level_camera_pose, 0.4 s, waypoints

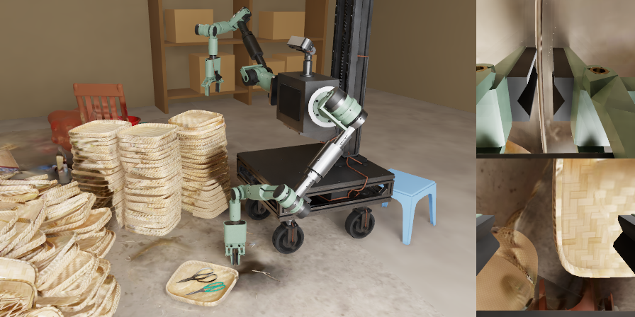R -140 450 2268, -4 99 11, -62 6 -79, 74. L -13 1078 1612, 0 100 0, 100 0 9, 10. Camera 1094, 0 34 94, 100 0 0
R465613817496599511438506421074 L497770653500600500600500509010

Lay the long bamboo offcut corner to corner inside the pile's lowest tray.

R465613817497599512439507421075 L499768655500600501600500509000
